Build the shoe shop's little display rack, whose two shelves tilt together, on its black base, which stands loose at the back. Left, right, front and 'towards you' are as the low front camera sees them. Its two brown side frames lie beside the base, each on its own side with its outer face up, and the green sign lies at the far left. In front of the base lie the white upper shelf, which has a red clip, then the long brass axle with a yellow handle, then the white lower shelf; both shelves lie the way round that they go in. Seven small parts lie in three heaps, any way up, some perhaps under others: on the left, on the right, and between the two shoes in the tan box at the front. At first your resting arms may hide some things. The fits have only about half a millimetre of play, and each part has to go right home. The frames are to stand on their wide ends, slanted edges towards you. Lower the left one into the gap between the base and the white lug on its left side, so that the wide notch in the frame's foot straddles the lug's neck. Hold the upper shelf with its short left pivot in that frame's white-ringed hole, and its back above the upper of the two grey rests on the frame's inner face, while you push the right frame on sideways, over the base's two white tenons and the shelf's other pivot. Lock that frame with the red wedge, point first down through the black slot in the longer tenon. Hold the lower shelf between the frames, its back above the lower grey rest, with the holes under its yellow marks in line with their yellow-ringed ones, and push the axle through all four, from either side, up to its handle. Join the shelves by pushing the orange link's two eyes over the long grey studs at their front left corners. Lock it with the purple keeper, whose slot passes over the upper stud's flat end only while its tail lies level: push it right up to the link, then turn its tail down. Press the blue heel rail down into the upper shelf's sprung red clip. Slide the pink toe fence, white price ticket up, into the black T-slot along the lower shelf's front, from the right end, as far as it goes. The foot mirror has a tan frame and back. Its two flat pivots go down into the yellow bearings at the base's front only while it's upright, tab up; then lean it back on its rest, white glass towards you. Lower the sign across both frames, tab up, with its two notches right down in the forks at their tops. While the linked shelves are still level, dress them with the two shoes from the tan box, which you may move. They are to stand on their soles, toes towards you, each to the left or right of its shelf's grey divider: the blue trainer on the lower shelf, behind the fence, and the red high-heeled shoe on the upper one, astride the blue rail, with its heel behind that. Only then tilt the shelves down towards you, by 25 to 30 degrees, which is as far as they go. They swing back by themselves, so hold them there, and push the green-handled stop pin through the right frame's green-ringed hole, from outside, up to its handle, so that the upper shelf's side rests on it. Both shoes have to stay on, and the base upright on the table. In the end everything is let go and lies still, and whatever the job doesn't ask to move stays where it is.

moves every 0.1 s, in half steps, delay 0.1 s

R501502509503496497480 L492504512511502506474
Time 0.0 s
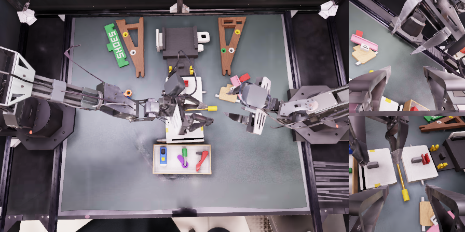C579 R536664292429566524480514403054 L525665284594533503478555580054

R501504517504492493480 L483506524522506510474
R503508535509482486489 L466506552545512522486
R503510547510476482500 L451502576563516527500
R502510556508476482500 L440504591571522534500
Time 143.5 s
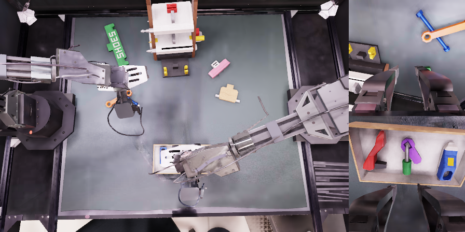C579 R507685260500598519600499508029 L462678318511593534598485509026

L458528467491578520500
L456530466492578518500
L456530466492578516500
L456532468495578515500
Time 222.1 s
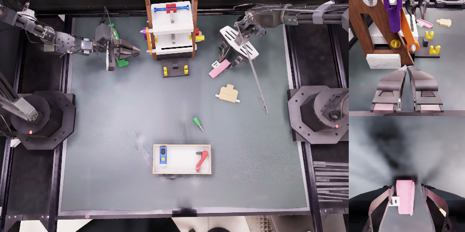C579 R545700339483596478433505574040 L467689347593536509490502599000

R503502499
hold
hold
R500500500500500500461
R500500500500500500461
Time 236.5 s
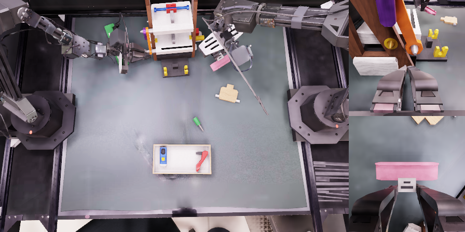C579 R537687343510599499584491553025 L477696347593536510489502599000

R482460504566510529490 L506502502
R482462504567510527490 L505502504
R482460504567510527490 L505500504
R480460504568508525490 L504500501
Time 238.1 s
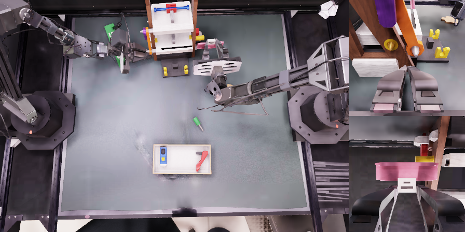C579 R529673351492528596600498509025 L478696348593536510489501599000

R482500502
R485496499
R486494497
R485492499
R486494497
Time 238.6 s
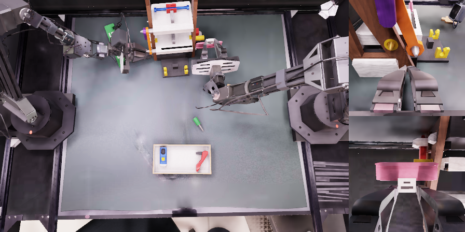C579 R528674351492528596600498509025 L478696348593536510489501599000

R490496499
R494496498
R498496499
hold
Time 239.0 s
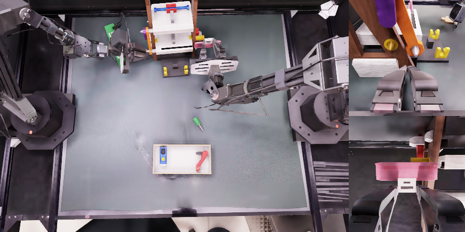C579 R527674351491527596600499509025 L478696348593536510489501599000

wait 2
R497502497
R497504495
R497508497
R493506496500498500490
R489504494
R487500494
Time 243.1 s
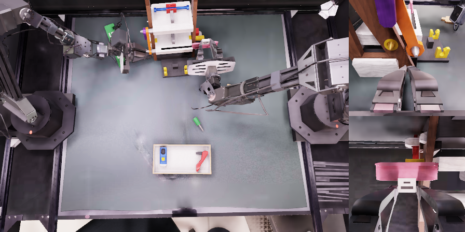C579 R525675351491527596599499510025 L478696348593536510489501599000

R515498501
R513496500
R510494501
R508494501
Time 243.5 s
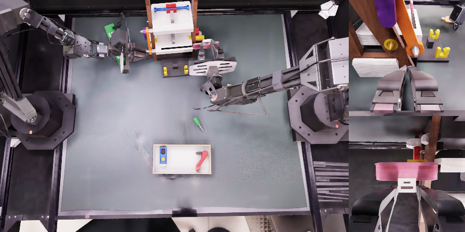C579 R525675351490527596599499511025 L478696348593536510489501599000

R508496501
R508494501
R504496501
hold
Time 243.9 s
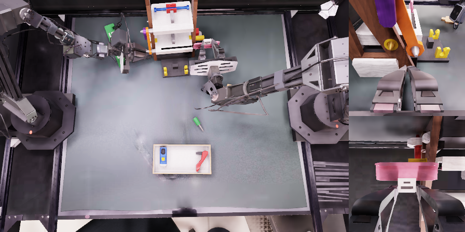C579 R526674351490527596599499511025 L478696348593536510489501599000

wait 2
R500504500
R498506499503500499490
R496506499
R492504499
R490508499
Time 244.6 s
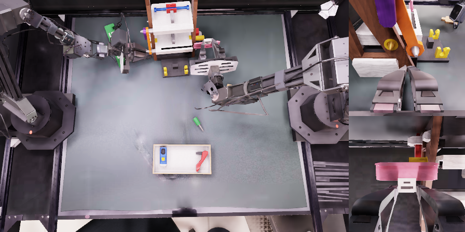C579 R526674351490527596599499511025 L478696348593536510489501599000

R484504499
R486502497
R486500497
R489500496
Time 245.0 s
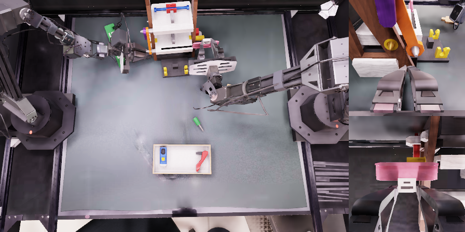C579 R525674351490527596599499511025 L478696348593536510489501599000

R489498496
R487500496
R481500494
R479502495
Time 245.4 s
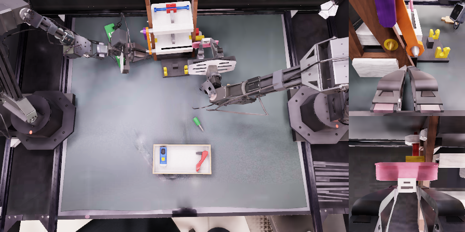C579 R525673351491527596599499510025 L478696348593536510489501599000

R477504494
R477504494
R483502494
R487502496
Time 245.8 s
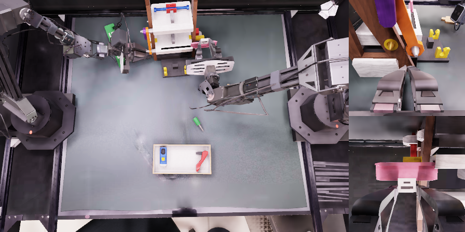C579 R523674351491527596600499510025 L478696348593536510489501599000

R487502496
R487502496
R487502496
R489502496
R492500497
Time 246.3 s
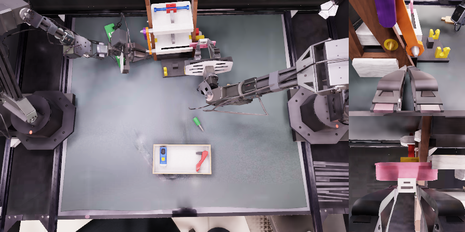C579 R522674351491527596599499510025 L478696348593536510489501599000

hold
hold
hold
R497498497
R496498499
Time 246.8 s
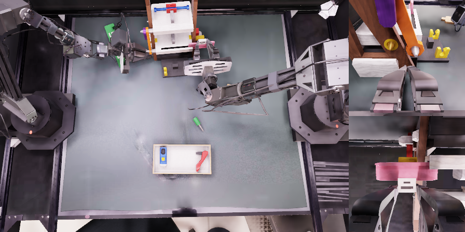C579 R521674351490526596599498511025 L478696348593536510489501599000

R484500497
R476500496
R468498495
R466498495
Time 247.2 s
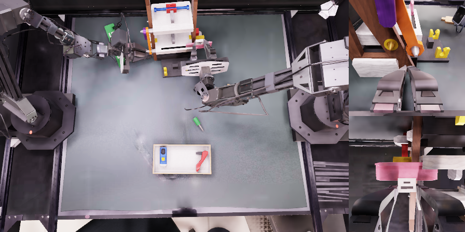C579 R518674350490526596599498511025 L478696348593536510489501599000

R465500497
R465500497
R467500497
R465498497
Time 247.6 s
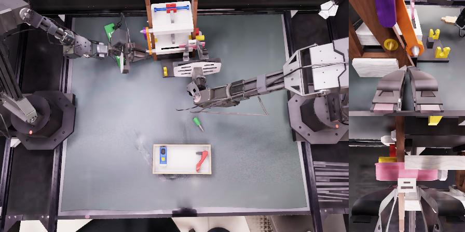C579 R512674350490526596599498511025 L478696348593536510489501599000

R465496497
R464498494
R465498497
R465496497
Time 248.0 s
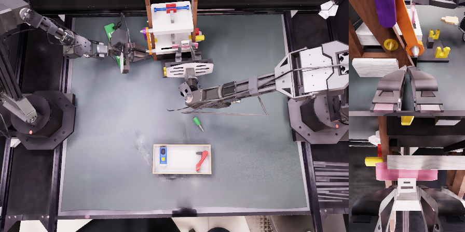C579 R506674349491526596599498510025 L478696348593536510489501599000

R466496495
R470498494
R478496497
R480496496
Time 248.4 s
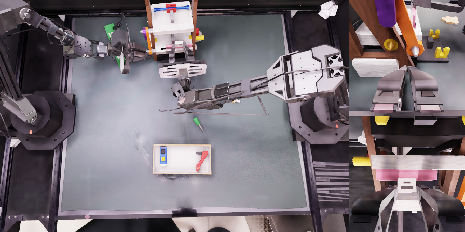C579 R502674348491526596599498510025 L478696348593536510489501599000

R482496498
R480496496
R484496497
R484494497
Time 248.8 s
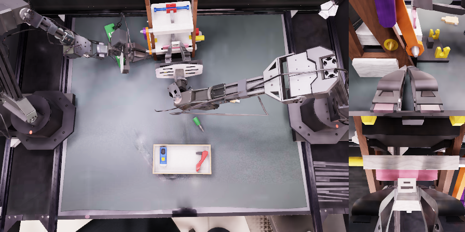C579 R499674348491526596599498510025 L478696348593536510489501599000

R484494497
R487494496
R492496497
R492494497
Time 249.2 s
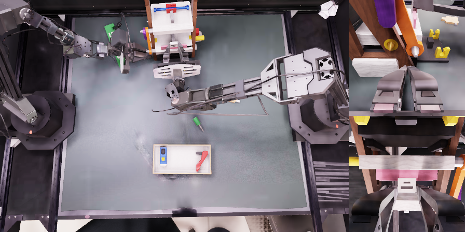C579 R498674348492526596600497509025 L478696348593536510489501599000

R494494500
R492496497
R492496497
R492496497
R494496498
R494496498
R494494498
R494496498
R494496498
R496496501
R494496498
R494496498
R496496499
R496498499501498503514 L494498498
R498498499500500500511 L487494500
R498498499500500500509 L471488499
R506502502 L454482499
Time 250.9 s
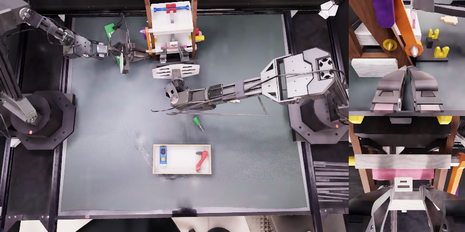C579 R496673348490526596599498511036 L477696347593536509490501600000

R508502503 L434474507497494508540
R508502503 L426466513497490514540
R508502503 L413464519494484532531
R508502503 L405460525492480544512
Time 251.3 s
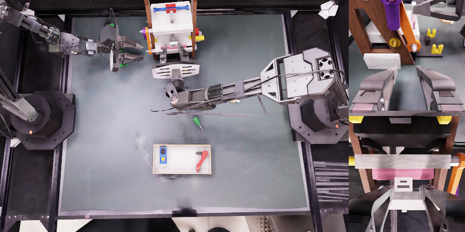C579 R496673348490526596599498511036 L468691347591541510488503599035

R506502500 L392470531490476556500
R504502499 L382484536490474562500
R506502502 L383504539492474563500
R506502502 L386516544496478562500
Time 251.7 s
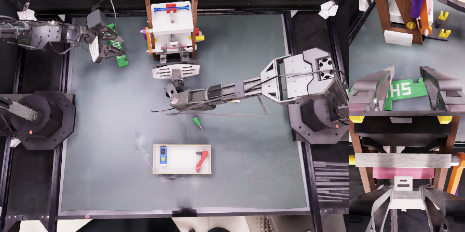C579 R496673348491526596599498510036 L451686350572568515473507596042

R506502496 L413518540501484547500
R506498487 L433516535503488535500
R511494468497502503500 L459508526502494518500
R515490455494504506500 L478500522504496508500
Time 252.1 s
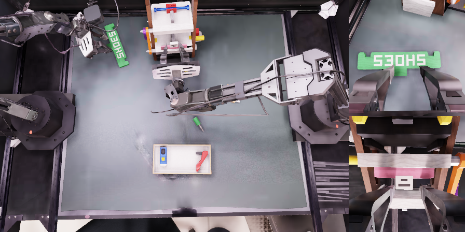C579 R497673346491526596600498510036 L438689354550585517464503593042

R540492450480516521500 L486498516503496503500
R562494453469528536500 L490498516504494501500
R580502464459542545500 L492496516504494501500
R585508472456550549500 L493496515
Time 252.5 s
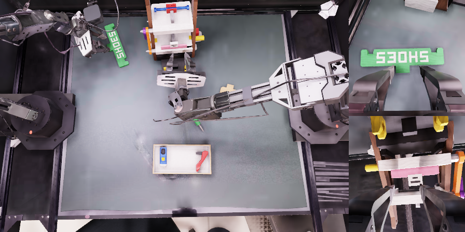C579 R504674338497538592599512498036 L437690355548586518464501593042

R583512473456554549500 L494496513
R582514477456558549500 L495498509
R578516480459564547500 L496500505
R575516485459570545500
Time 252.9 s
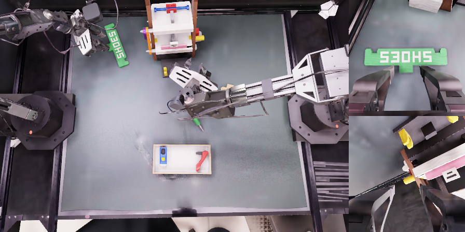C579 R518676331510562578585535461036 L436689356548586519462500593042

R571516484460574543500
R567516483461578542500
R563516483464582538500
R559516482464584537500
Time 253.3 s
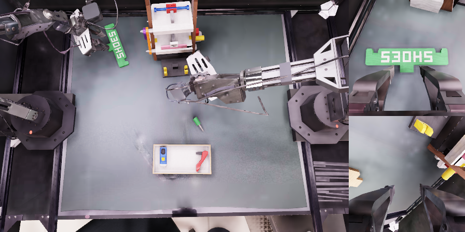C579 R529680327521581554548539422036 L436689356548586520462500592042

R554516484468584532500
R547514484470584528500
R542516487471584524500
R541514486470586521500
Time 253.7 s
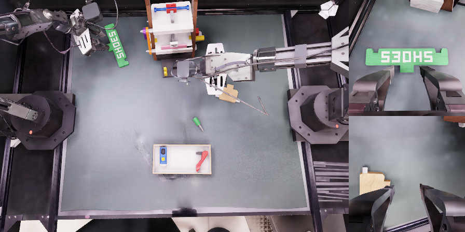C579 R538682324525593526497528404036 L436689356548586520462500592042

R535514489471586518500
R534514488472588514500
R529514489471590511500
R527512488472590509500
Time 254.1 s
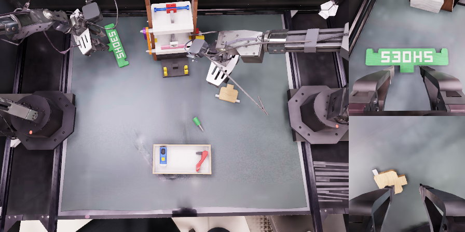C579 R544685321521598498447510415036 L436689356548586520462500592042

R524512491471592505500
R522512492470592502500
R520514492468592500500
R517512493469594498500
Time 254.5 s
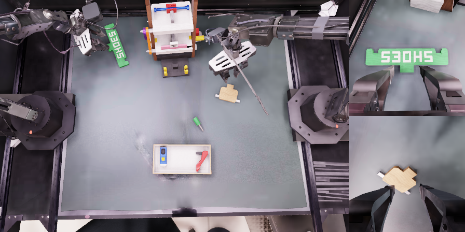C579 R547687319510595472411496455036 L436689356548586520462500592042

R515512494468592495500
R512510496467590493500
R509510497473570493500
R507508498479552495500
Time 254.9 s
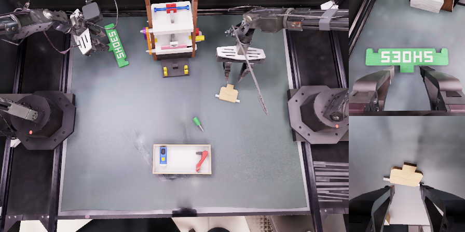C579 R549688318493589454400496506036 L436689356548586520462500592042

R505506497488530498500
R505504497494516498500
R503504499496508499500
R503504499496506499500
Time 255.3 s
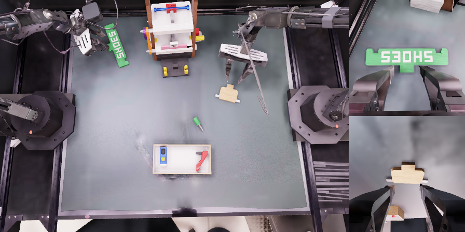C579 R549689318487586450402498521036 L436689356548586520462500592042

R504502501498506499500
R504504501499506497500
R504504499
hold
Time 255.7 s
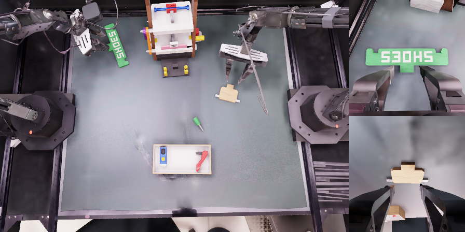C579 R549689317487586450403498523036 L436689356548586520462500592042

hold
hold
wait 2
R500508500
R501516503
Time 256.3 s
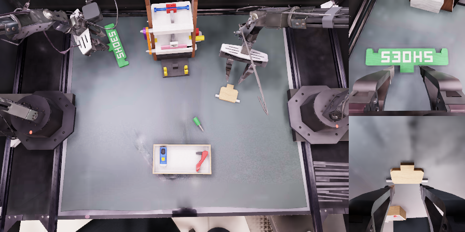C579 R549689318487586450403499524036 L436689356548586520462500592042

R504530501
R504536501
R503536499
R503528499
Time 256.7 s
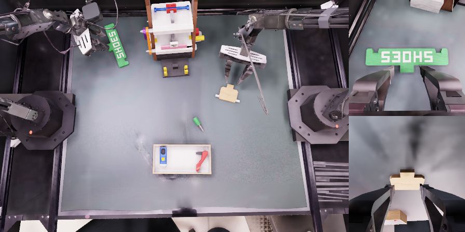C579 R549693318486586450403499525036 L436689356548586520462500592042

R501524498
R501522498
R503522499
R503522499
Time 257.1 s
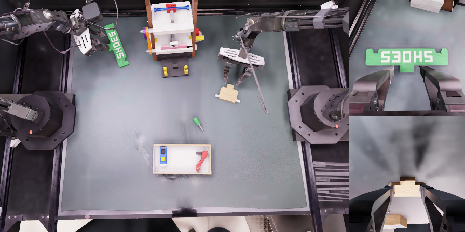C579 R549697318486586450403499525036 L436689356548586520462500592042

R503516499
R503514499
R503514497
R503512497
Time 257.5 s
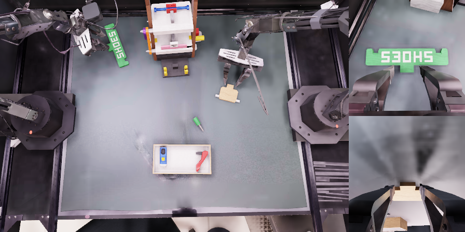C579 R549699318486586450403499525036 L436689356548586520462500592042

R503508497
R503506497
R503506499
R501506498
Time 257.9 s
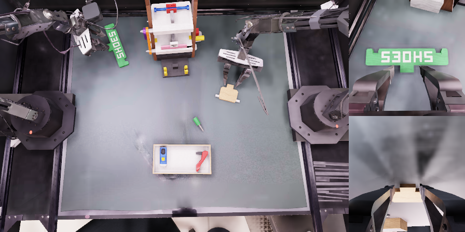C579 R549699318486586450403499525036 L436689356548586520462500592042

R503504499
R503506499
R503506499
R503506499
R502504501
R503506499
R503506499
R503506499
R503504499
R503506499500498500465
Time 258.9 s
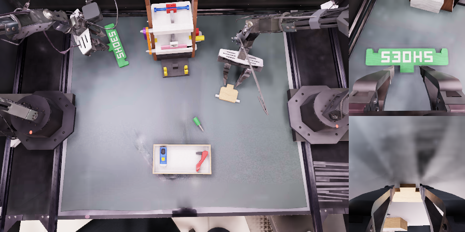C579 R549699318486585450403498525036 L436689356548586520462500592042

R503506499500498500465
R500506500500498500478
R500506500500500500478
R500504500500500500478
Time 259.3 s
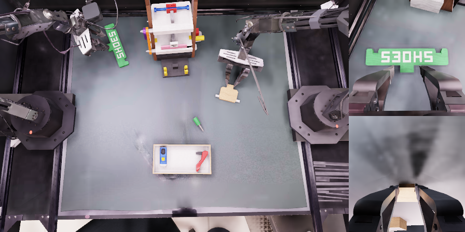C579 R549699318486585449403498525023 L436689356548586520462500592042

R502506501
R500506500
R502506501
R501506498
R501506498
R501506498
R502506501
R502506501
R502506501
R501506498
R500506500
R501506498
R500506500
R500494500
R501484498
R502462501505500497490
R500440500508500496490
R496434499522502491490
R493438496537502485490
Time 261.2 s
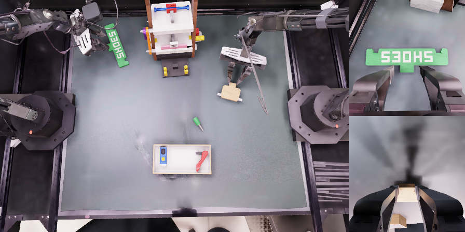C579 R551694318488587452404501526023 L436689356548586520462500592042

R489446496551502481490
R491454497556502477490
R492460499559502476490
R492462499561500476490
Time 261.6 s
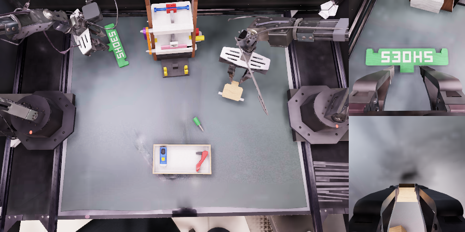C579 R551687317501597478406509532023 L436689356548586520462500592042

R489462501561500476490
R487462502561502476490
R489464502561504474490
R489470502561502474490
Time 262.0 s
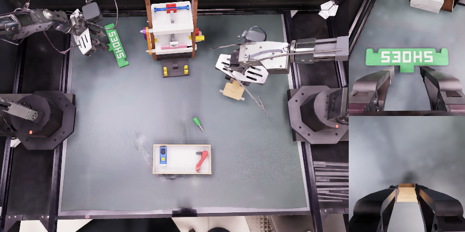C579 R551683316518598512409512540023 L436689356548586520462500592042

R489472501560502474490
R489476501557502475490
R490478499554504476490
R491480497552506477490
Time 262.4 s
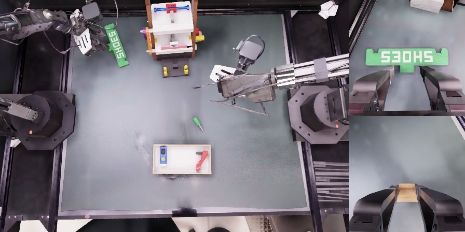C579 R551681316535583543413513547023 L436689356548586520462500592042

R489480496552506477490
R489482496554504476490
R489484494554504478490
R490486492554504478490
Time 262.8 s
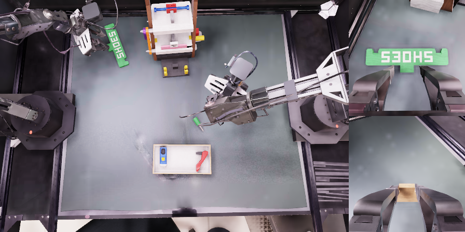C579 R552679316549560563417512554023 L436689356548586520462500592042

R490488492552506477490
R490488492554506478490
R491494490549504481490
R489500488546504482490
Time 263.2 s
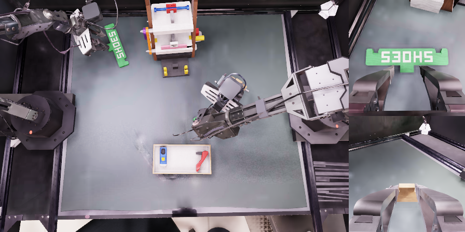C579 R552679316560530574421507561023 L436689356548586520462500592042

R489514490534502488490
R490526492521500494490
R489526494512498502490
R490524492507498504490
